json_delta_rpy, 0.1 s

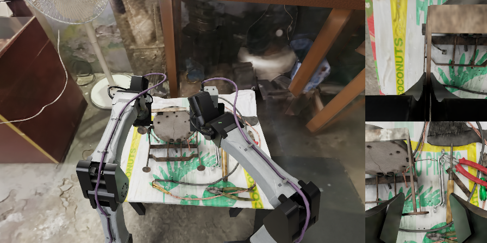R 407 -80 262, 79 -10 -61, -8 -100 6, 67. L 445 167 207, 45 1 -89, 1 -100 -1, 4. Camera -50 15 854, 62 -1 -78, -3 -100 -2

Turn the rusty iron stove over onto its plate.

{"right": {"position": {"x": 0.8, "y": 0.0, "z": -3.4}, "rotation": {"roll": 0.1, "pitch": -0.3, "yaw": -0.1}}, "left": {"grip": 0.00}}
